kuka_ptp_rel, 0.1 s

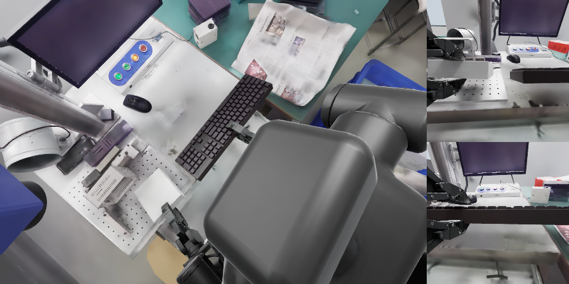R joints 40 -39 61 -134 -89 -69 -2, 202 -159 91, 90 0 -44, -44 0 -90, 32. L joints 154 115 66 -153 4 85 71, 205 189 106, 89 -16 -42, -42 4 -91, 35. Camera 152 18 839, 10 -13 -99, -79 -62 0

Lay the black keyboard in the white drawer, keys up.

R: PTP_REL {A1 0.20, A2 -0.08, A3 -0.22, A4 -0.09, A5 -0.11, A6 0.08, A7 0.11}
R: GRIP(15.8)
L: PTP_REL {A1 -0.18, A2 0.04, A3 -0.06, A4 0.01, A5 0.52, A6 -0.01, A7 0.38}
L: GRIP(19.2)
